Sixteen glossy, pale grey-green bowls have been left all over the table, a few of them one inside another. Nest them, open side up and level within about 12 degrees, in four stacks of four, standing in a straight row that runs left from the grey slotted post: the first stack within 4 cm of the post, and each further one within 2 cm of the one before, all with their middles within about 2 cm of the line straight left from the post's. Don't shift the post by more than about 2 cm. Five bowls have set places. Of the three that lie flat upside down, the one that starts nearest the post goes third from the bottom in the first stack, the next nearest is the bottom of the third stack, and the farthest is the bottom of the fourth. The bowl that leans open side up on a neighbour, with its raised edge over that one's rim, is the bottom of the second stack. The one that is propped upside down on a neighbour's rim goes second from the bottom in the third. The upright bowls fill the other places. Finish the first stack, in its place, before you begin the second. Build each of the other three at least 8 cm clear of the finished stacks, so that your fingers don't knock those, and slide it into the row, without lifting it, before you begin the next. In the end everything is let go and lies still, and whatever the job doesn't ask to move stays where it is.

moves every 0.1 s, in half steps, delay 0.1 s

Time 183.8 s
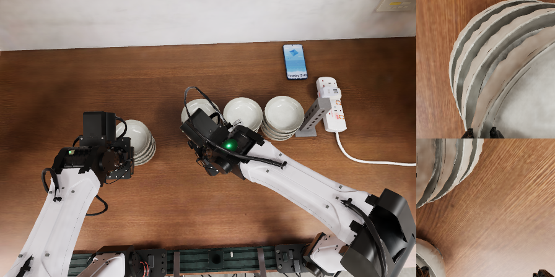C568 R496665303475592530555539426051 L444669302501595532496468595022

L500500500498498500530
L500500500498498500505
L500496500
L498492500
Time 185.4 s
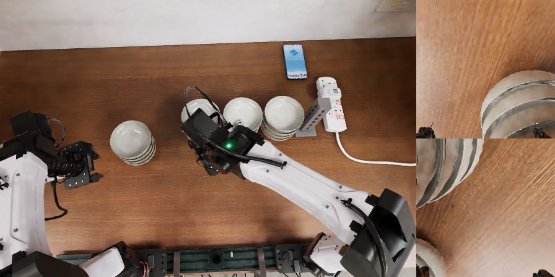C568 R496665303475592530555539426051 L423670293524596517468492594052

L507594562504484444500
L525586559503482447500
L531560547502482457500
L533542537502482465500
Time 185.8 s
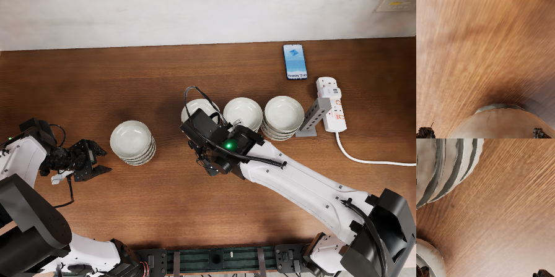C568 R496665303475592530555539426051 L424687303546587519461500592052

L524516522502486477500
L518504507499490484500
L512500500498494488500
L510502500496496491500
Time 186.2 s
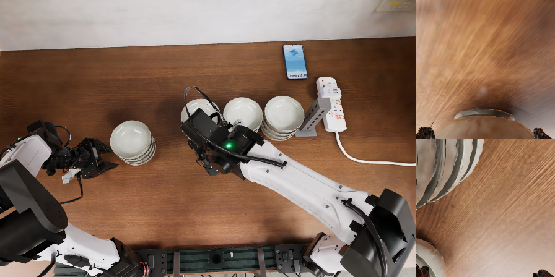C568 R496665303475592530555539426051 L426688306551583524457501590052

L508502499497496492500
L506502499497496494500
L504500499
L504500499
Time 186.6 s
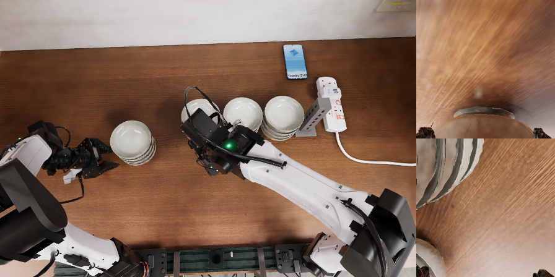C568 R496665303475592530555539426051 L426689306552582524456502590052

hold
hold
hold
hold
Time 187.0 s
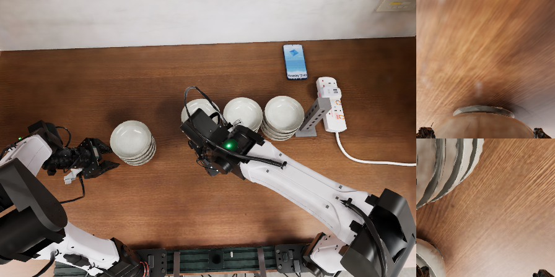C568 R496665303475592530555539426051 L426689306552582524455503589052

L512496508500500500519
L523492516500500500519
L528490519500500500509
L524486520
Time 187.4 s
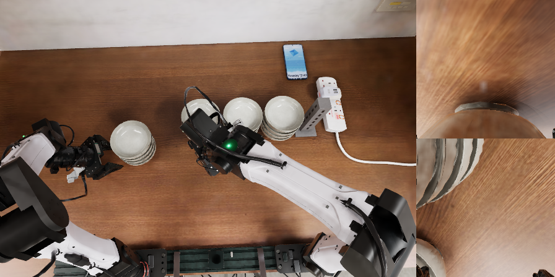C568 R496665303475592530555539426051 L430689307554582522457505590070

L520488521
L518488521
L523488524
L530488529
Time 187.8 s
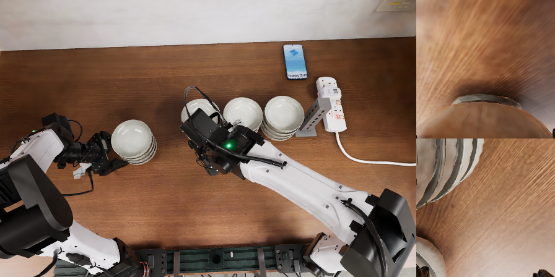C568 R496665303475592530555539426051 L434689310553582521456505590070

L534486532
L536486532
L534486532
L535486534
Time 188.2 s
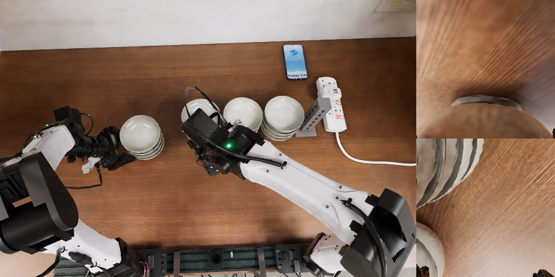C568 R496665303475592530555539426051 L440689314553582521457505590070

L533486537
L533486537
L531486539
L528486542
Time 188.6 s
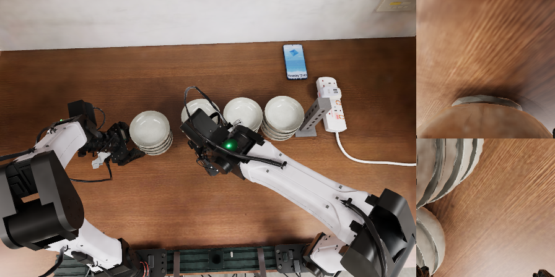C568 R496665303475592530555539426051 L447689318553582521457506590070

L517486538
L513488536
L510488535505496503500
L511488537507498503500
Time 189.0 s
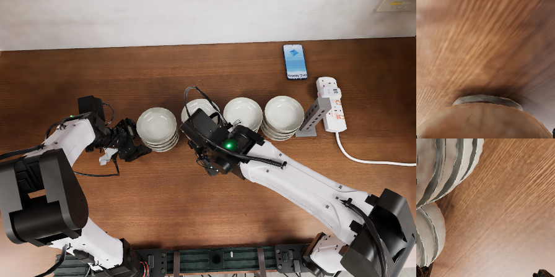C568 R496665303475592530555539426051 L451689320554582520456507590070

L508488535507498503500
L503488530507498503500
L499492527507498503500
L494498525507500503500
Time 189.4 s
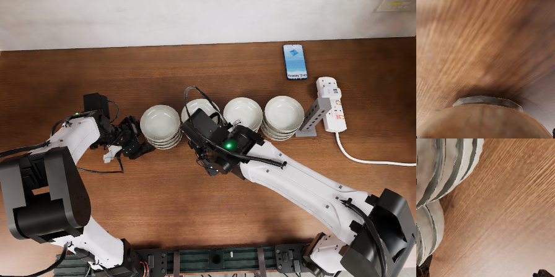C568 R496665303475592530555539426051 L453689322554582520456507589071

L494504523507500505500
L494502521507500505500
L493496519507500505500
L493494516505500503500
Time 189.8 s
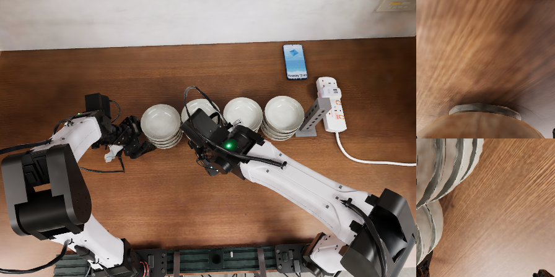C568 R496665303475592530555539426051 L453690323554582521456506589071

L495494515505500503500
L493494516505500503500
L493492516507500503500
L494492513505500503500
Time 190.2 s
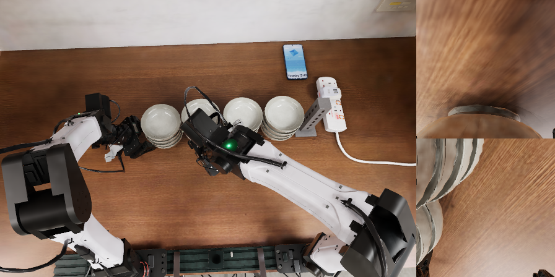C568 R496665303475592530555539426051 L452691323553582521456506589071

L496494511
L497494507
L500498502
hold
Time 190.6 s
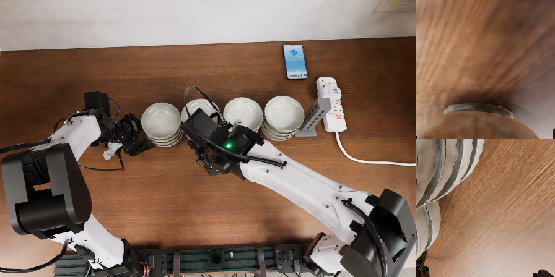C568 R496665303475592530555539426051 L452690325552582522455504589071

hold
L491498496500498500506
L482496491500498500506
L453488476500492502500
L426480465501488506500
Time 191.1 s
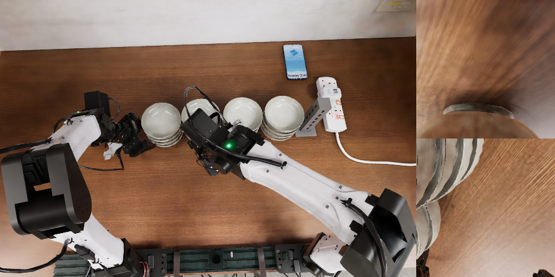C568 R496665303475592530555539426051 L451690325552582523455504589076

L388466445502476510500
L369456430501472516500
L355450419498464521500
L349452416496460523500
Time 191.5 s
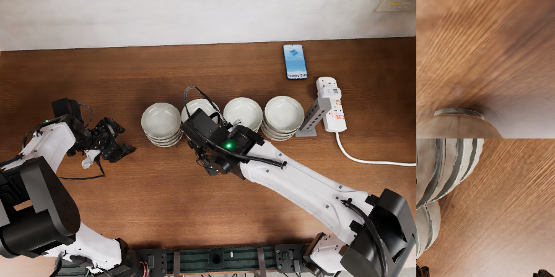C568 R496665303475592530555539426051 L430683317543585531440501580076

L348452412492456526500
L348450412491454526500
L347444418489456526500
L342436425489456528500
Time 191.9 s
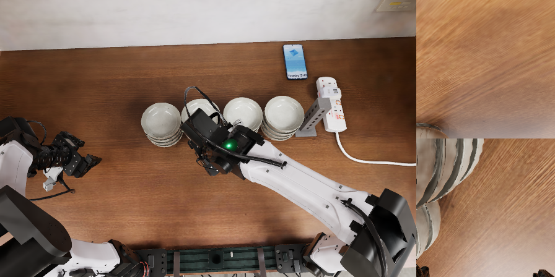C568 R496665303475592530555539426051 L406676304526590536421499561076

L357442430491460526500
L374450435488464523500
L408464443488472514500
L429476454488478510500
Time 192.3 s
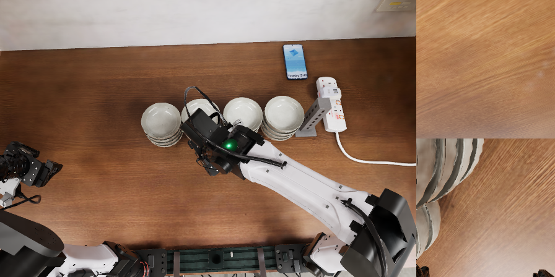C568 R496665303475592530555539426051 L384666296508593537411490544076

L459496467489486504500
L479504475492490501500
L492506479494494499500
L494506479494494499500
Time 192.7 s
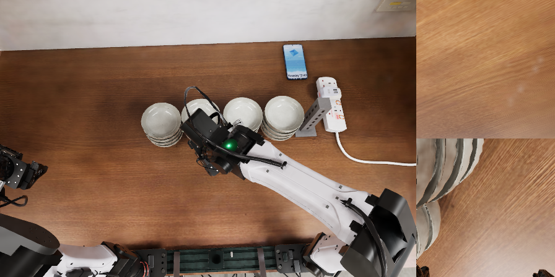C568 R496665303475592530555539426051 L380665295505593535410489541076

L494506479494494499500
L494506479494494499500
L497504484496496499500
L498504490
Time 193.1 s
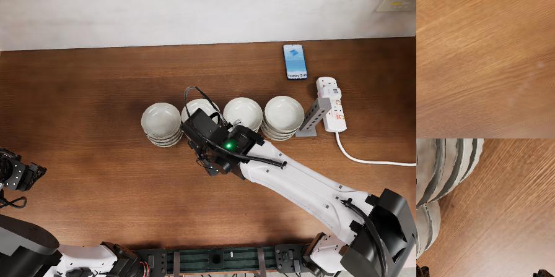C568 R496665303475592530555539426051 L379665293504594534409490540076

L501502496
L502502498
hold
hold
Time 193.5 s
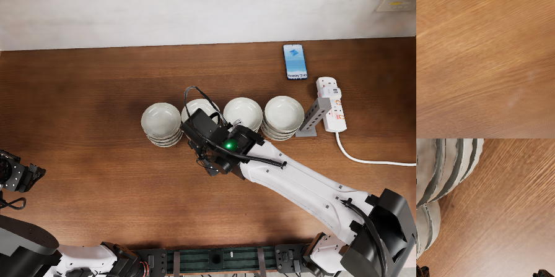C568 R496665303475592530555539426052 L379665292504594533409490539076

hold
hold
hold
hold
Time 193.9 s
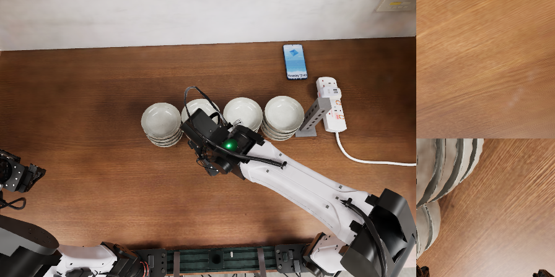C568 R496665303475592530555539426052 L379665292504594533409490539076

hold
hold
hold
hold
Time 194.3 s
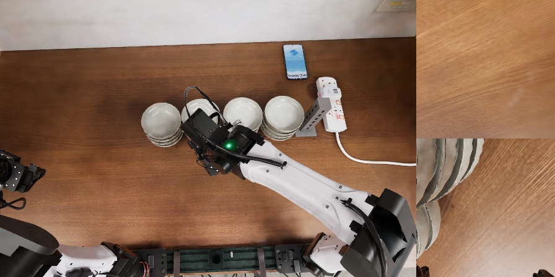C568 R496665303475592530555539426052 L379665292504594533409490539076

hold
hold
hold
hold
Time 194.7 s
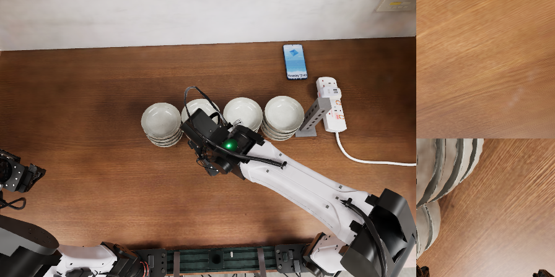C568 R496665303475592530555539426052 L379665292504594533409490539076

done
